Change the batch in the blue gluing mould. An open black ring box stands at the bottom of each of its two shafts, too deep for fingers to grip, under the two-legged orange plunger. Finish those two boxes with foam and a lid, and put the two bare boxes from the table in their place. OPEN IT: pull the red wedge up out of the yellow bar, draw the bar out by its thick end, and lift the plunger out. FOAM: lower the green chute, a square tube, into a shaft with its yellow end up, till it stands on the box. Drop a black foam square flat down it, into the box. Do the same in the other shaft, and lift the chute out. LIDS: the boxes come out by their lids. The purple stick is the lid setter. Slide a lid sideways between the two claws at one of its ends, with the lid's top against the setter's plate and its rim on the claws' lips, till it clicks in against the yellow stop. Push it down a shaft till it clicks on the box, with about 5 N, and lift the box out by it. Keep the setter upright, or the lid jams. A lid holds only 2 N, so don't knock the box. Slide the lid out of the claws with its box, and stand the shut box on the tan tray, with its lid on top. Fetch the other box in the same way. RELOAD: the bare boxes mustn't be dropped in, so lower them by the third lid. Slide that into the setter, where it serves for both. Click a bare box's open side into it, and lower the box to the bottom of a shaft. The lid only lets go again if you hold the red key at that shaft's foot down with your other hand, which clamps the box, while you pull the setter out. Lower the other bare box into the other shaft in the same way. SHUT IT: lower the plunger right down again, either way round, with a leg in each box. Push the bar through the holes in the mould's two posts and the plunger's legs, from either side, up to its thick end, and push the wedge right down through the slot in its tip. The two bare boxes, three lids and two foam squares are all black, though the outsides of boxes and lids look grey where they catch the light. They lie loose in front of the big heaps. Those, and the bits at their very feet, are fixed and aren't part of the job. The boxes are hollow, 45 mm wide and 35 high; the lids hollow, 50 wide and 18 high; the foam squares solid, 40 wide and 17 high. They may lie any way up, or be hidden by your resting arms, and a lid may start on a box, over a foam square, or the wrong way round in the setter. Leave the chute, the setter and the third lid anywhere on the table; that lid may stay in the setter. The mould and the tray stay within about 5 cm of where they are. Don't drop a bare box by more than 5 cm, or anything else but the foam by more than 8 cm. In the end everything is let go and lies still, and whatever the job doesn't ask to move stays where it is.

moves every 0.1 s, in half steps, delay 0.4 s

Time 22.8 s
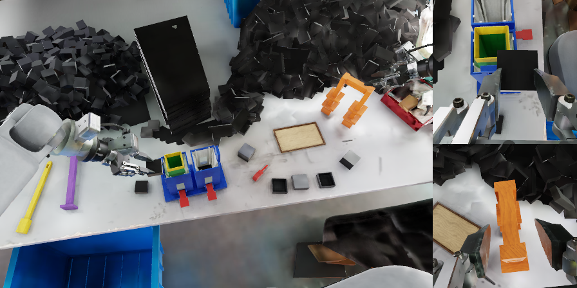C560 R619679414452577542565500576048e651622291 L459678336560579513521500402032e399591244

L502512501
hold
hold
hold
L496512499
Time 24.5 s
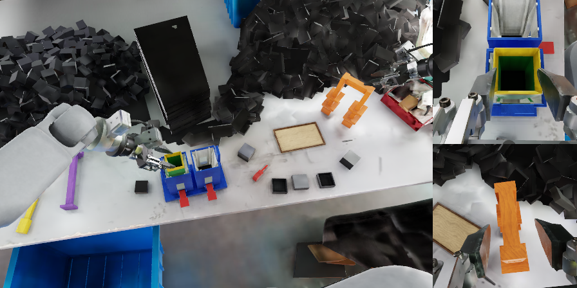C560 R619678414452577542565500576048e651622291 L468688344559579516526501403043e403593253

L500496500
hold
hold
hold
hold
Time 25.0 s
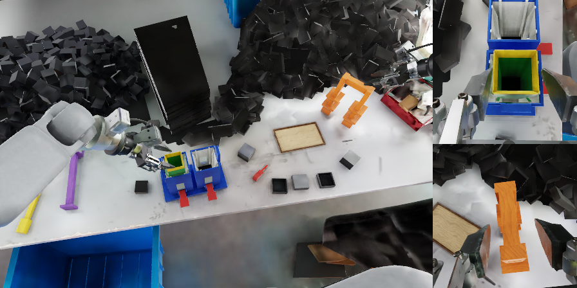C560 R619678414452577542565500576048e651622291 L468686344559579516526500404051e403592252

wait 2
R460500481499492502500 L485468496
R421500464501486504500 L469438492
R386502447502478507508 L459434499500504506506
R378506438500476508508 L459450499499508510506
R372504437500474508510 L457500499500510515508
R372504437502474507506 L453542498500510516506
R370504436502474507508 L446582492496510515505
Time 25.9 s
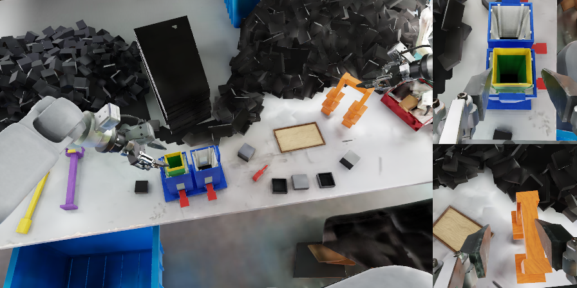C560 R611678411448576540562500579048e652622289 L465681342560579516526500403051e402591250

R371506434502474509506 L438600492496512515500
R368506436502474509507 L432612490495510517500
R368508436502474509500e490524516 L434612493496510515500
R366508435502474509505e486530521 L438608494496510514500
R368510436500476508500 L436608493496510514500
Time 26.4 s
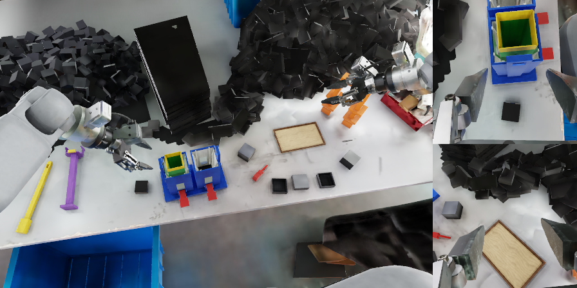C560 R580677397436571529544503590060e653622286 L454682342552585511517502401061e403589252

R367512433500474508500 L448588494497508512500
R368510436501474511500 L459570497497506510500
R368512436501474511500 L479536501498502506500
R371516434500476508500 L492514500
R369516434500474508500
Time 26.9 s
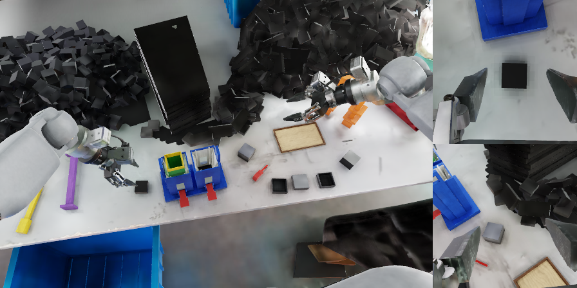C560 R545678381426565515522503597068e650627292 L436711340541591503506501400062e405599260

R371516434502474509500e446550546
R369518434502476509500e438556545
R369516434499476510500
R371516434499474510500
R373516439501476511500
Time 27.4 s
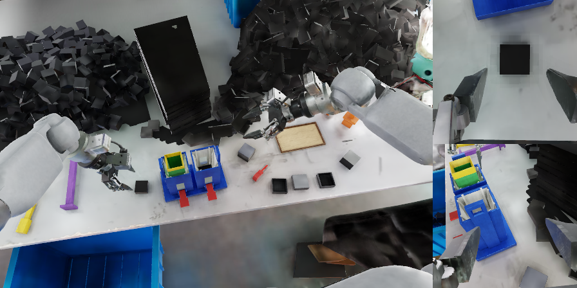C560 R514680367419559499501503600069e640634302 L432717340538593502504500400062e406603262

R394514449502480509500
R414510458500484506500
R454504479499492502500
R484500491
Re499508498
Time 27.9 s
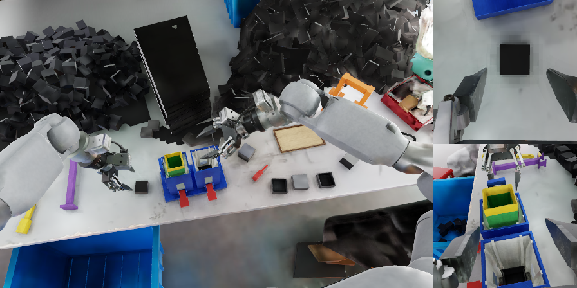C560 R482684351416552483480500598069e624645313 L432718340538593502504500400062e406602262

Re499510498
hold
R501504498
R501504498
hold
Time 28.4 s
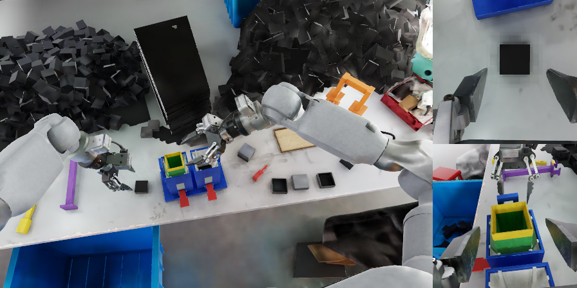C560 R474684348417551479475500597069e616648317 L432718340538593502504500400062e406602263

hold
hold
hold
hold
hold
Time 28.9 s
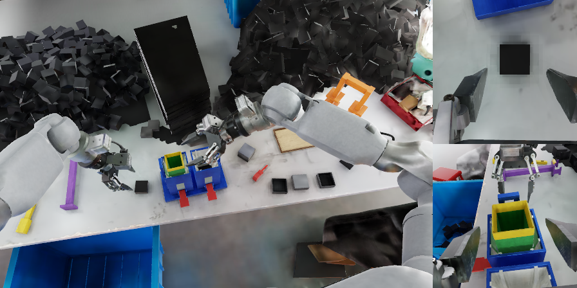C560 R474685347417551478475500597069e616649317 L432718340538593502504500400062e406603263

R477524494 L511532499
R456548488 L519564499
R455554482 L521570491
R466546487 L514556493
R483524495500500500467 L506528500500500500467
R492510498500500500467 L502512499500500500467
R499502502500500500475 L500502500500500500474
R499502502500500500487 L501502498500500500491
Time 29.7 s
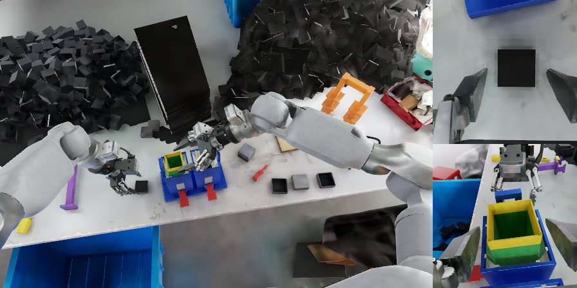C560 R468691346417551479475500597069e612652317 L435727340537593502504500400062e407607265

R500502500500500500487
R500502500500500500487
hold
R500482500 L499500498500500500506
R500462500
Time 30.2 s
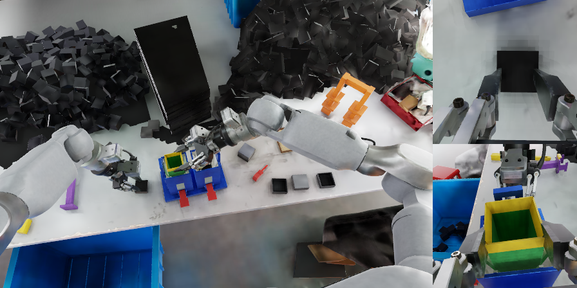C560 R466694345417551478475500597050e610654318 L436730340537593502504501400032e408609266

R500424500
R499390502
R500368500
R498364499
R514390504
R531420508
R571450519
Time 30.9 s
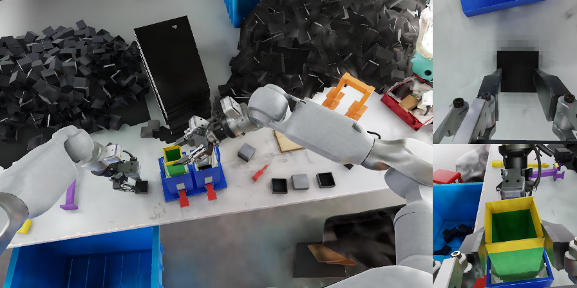C560 R466681345417552479476501597050e611649319 L436730339537593502504501400032e408609266

R597458526
R594476529e566466472
R575488522e552472475
R541518509
R515538504
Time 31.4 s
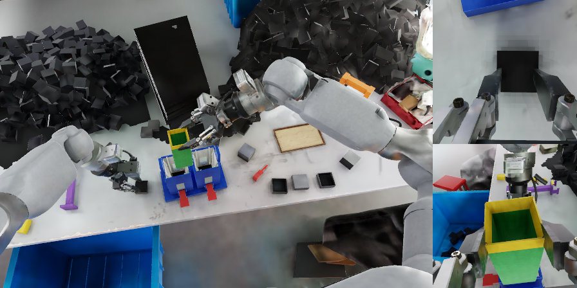C560 R475663347417551478475501597050e615642319 L436730339537593502504501400032e408609266

R503530497
R502512499
R500494500
R500494500
R500494500
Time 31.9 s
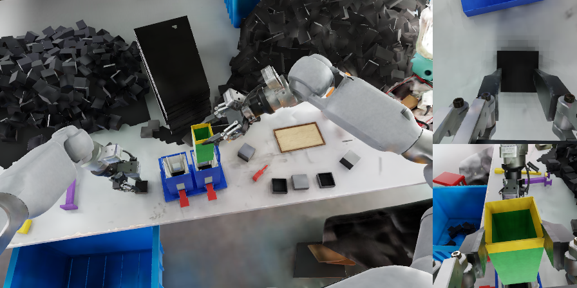C560 R487666351417551479475500597050e625638315 L436730339537593502504501400032e408608266

R500494500
R500494500
R500494500
R501496498
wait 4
R500520500501500498490 L502462501
R502542501501500496490 L502424501
R502562501 L508384508502498501500
R501564498 L517372507
R500576500 L523364508502498499500
R500588500 L523366508501496498500
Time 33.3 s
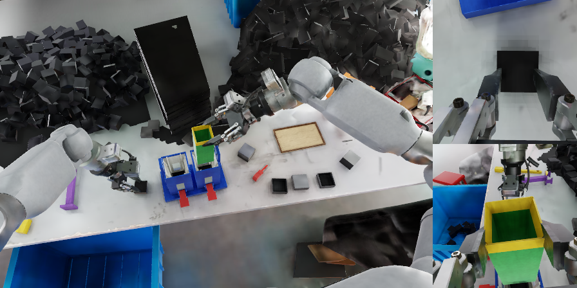C560 R488667351417551479475499597050e625639314 L436726339537593502504500400032e407606265

R501588498 L529368508501496498500
R502576501 L537368510502496499500
R500558500 L564386515502494501500
R501550498 L588404519502492501500
R501532498e495520495 L617446521502492501500
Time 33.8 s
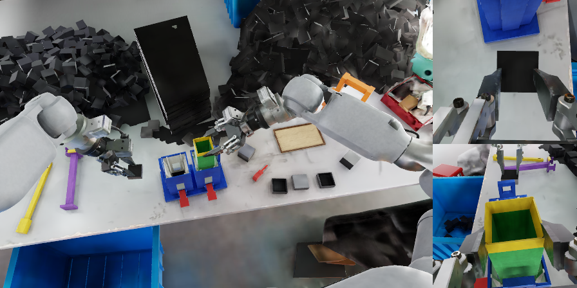C560 R487681351417552479474499597050e625643313 L438698339537593502508499400032e406592258

R501518498e497516495 L626476524502490501500
R500506500 L634508517498492499500
R500506500 L634520519501492498500
R500506500 L626528517501492498500
R500506500 L619528513498494499500
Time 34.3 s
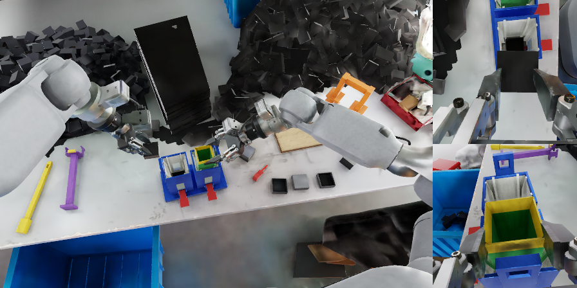C560 R487694351417552479475499597050e624648312 L458673345536593507518501402032e412579257

R502504501 L577534508
L541542503500500500500
L510528501
L509510496e509494505
L504500499e510490503
